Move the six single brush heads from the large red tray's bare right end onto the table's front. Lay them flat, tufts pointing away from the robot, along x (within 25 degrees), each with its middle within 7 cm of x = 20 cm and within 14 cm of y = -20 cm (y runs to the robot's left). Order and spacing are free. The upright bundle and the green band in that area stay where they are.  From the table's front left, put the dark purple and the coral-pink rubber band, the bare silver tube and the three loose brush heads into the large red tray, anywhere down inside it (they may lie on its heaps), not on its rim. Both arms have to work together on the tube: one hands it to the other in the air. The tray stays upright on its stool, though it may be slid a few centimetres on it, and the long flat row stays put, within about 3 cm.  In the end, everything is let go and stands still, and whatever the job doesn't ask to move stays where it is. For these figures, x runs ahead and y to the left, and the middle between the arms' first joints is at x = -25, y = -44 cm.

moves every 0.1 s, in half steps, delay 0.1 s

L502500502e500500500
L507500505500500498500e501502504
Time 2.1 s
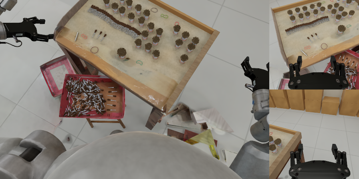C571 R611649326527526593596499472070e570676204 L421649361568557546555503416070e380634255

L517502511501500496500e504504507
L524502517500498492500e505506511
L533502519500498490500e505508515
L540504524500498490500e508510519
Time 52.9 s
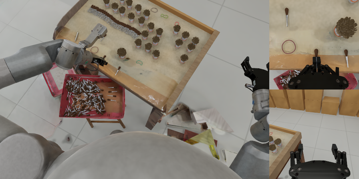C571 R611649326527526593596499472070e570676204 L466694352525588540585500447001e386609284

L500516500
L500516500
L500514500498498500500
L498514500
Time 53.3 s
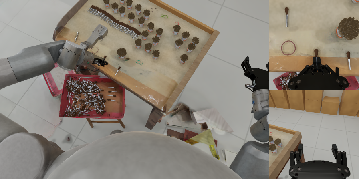C571 R611649326527526593596499472070e570676204 L466696353525588540585500448001e387609286

L498514500
L498510498
L500506498
L500504498
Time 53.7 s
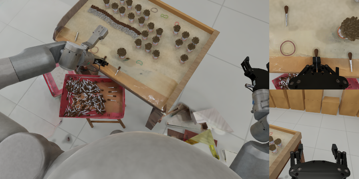C571 R611649326527526593596499472070e570676204 L466698353524588540586500448001e388609286

L500504498
L498504498
L498504498
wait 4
L500500500500500500514
L500500500500500500512
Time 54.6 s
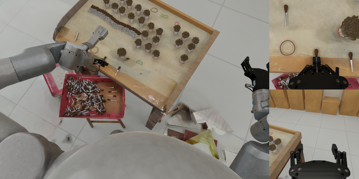C571 R611649326527526593596499472070e570676204 L466698353524588540586500448002e388609286

L500500500500500500509
hold
hold
hold
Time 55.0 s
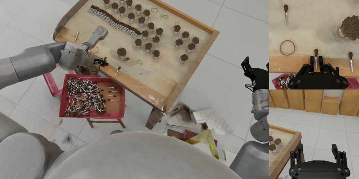C571 R611649326527526593596499472070e570676204 L466698353524588540586500448012e388609286

hold
L499480504
L496460509500498500500
L485456536500494500500
L476468557500490500500
L472476559500490500500
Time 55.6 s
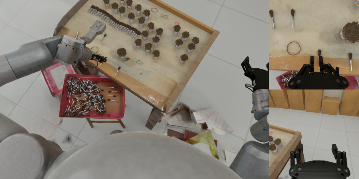C571 R611649326527526593596499472070e570676204 L463693357523589539587500451012e388609286

L474484559498492500500
L471490564498490500500
L471492564498490502500
L475494555498492500500
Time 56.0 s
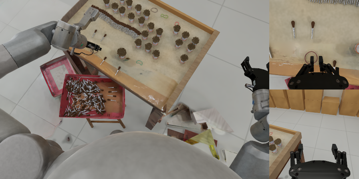C571 R611649326527526593596499472070e570676204 L457691369519590539590500457012e390608289

L482494547500492500500
L482494539500494500500
L488494529498496500500
L487494525
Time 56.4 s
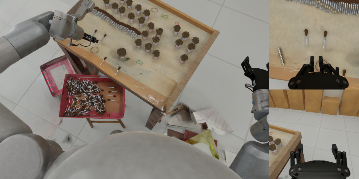C571 R611649326527526593596499472070e570676204 L453690377517590539592500461012e393607293

L495494522500496500500
L495496515
L497496513
L496498511
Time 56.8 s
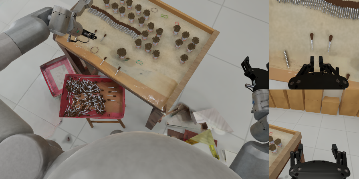C571 R611649326527526593596499472070e570676204 L451690381516591539593500463012e395607295

L496498511500498500500
L496498511
L496498511
L497498507
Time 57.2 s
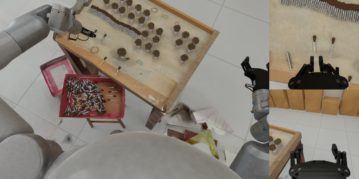C571 R611649326527526593596499472070e570676204 L450690383515591539593500464012e395607295

hold
hold
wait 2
L505512515
L510524526
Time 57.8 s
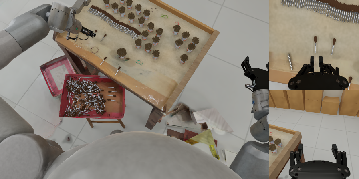C571 R611649326527526593596499472070e570676204 L450690384516591539593500464012e396607296

L509528525
L506526519
L505520515
L505516511498498502500
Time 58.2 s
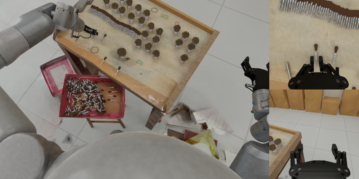C571 R611649326527526593596499472070e570676204 L452694389516591540593500464012e400608300

L504514509
L503508505
L500508502
L500510502
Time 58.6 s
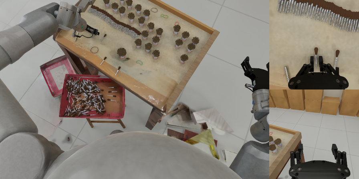C571 R611649326527526593596499472070e570676204 L452696390515591539594500465012e403608302

L500514500
L500514500
L500512500
L500506500
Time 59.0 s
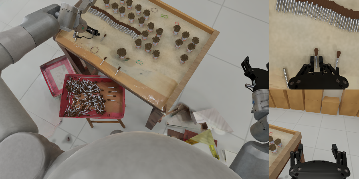C571 R611649326527526593596499472070e570676204 L452698391515591539594500465012e403609303

hold
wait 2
L500504500500500500495
L500506500500500500495
L500506498
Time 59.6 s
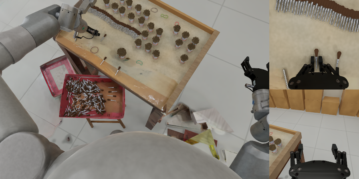C571 R611649326527526593596499472070e570676204 L452699391515591539594500465008e404609303

hold
hold
hold
hold
L500502498500500500496
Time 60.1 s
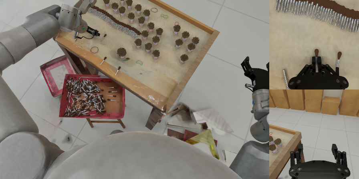C571 R611649326527526593596499472070e570676204 L452699391515591540594500465005e404609303

hold
hold
hold
L499488496
L498474492
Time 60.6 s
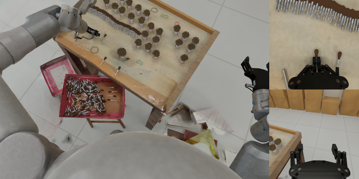C571 R611649326527526593596499472070e570676204 L452699390514591539594500465002e403609302

L495448489
L493430485
L496450493
L500476502
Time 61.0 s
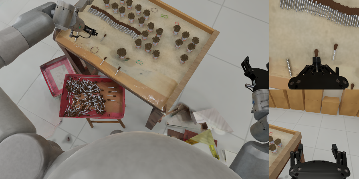C571 R611649326527526593596499472070e570676204 L451691387514591538594501465002e400607299

L503492503
L501494506
L501494506
L501494504
